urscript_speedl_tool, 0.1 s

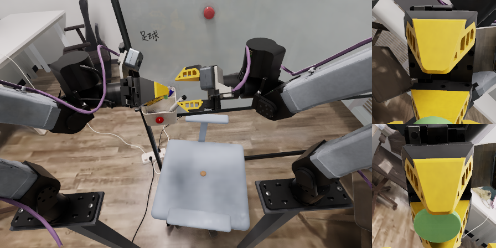R -27 275 348, -100 2 -3, -3 -70 71, 48. L -68 275 350, 100 2 8, 7 -72 -69, 26. Camera 1418, -4 75 66, 100 6 0

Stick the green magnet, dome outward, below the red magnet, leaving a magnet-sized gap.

speedl(in_tool([-0.096, -0.075, -0.075, 0.33, -0.29, 0.17]), a=5) # right
rq_move(123) # right
speedl(in_tool([0.038, -0.002, -0.036, 0.55, 0.29, 0.29]), a=5) # left
rq_move(199) # left
